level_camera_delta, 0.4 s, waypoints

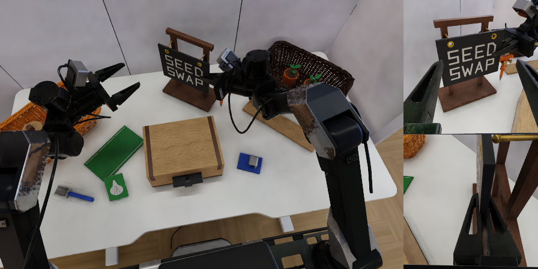R 8 591 503, -85 27 46, 48 1 88, 6. L -191 504 431, 79 -8 60, 60 -3 -80, 80. Camera 757, 0 89 46, 100 0 0

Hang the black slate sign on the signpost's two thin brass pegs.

R496495497502498500494 L500500500500500500501
